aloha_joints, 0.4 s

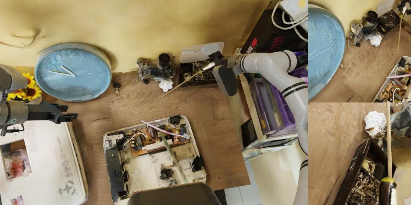R joints 43 83 -105 -54 -109 -57 69, 538 -275 113, 50 24 -83, 75 36 55, 35. L joints -36 -76 71 76 93 105 -157, 378 223 254, 17 -58 -80, -70 -64 31, 43. Camera 109 12 962, 34 -5 -94, -16 -99 0
[-0.630, -1.327, 1.248, 1.318, 1.627, 1.839, -2.732, 0.68, 0.754, 1.447, -1.824, -0.945, -1.909, -0.990, 1.199, 0.54]

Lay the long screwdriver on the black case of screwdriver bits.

[-0.631, -1.331, 1.250, 1.314, 1.621, 1.845, -2.731, 0.69, 0.791, 1.505, -1.826, -0.816, -1.907, -0.936, 1.131, 0.00]
